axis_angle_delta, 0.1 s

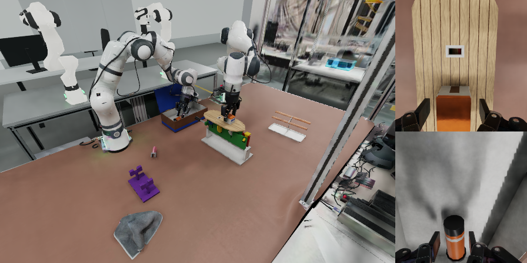R 29 -47 69, 10 -46 -88, 98 22 -1, 42. L 464 11 228, 0 0 -100, -8 100 0, 68. Camera 1050 -716 775, -63 52 -58, 64 77 0

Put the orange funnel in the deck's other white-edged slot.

right position: 0.0 -0.7 -1.6; rotation: 1.00 -0.05 -0.05 0.7; gripper: 4.3
left position: 0.0 0.0 0.0; gripper: 6.8
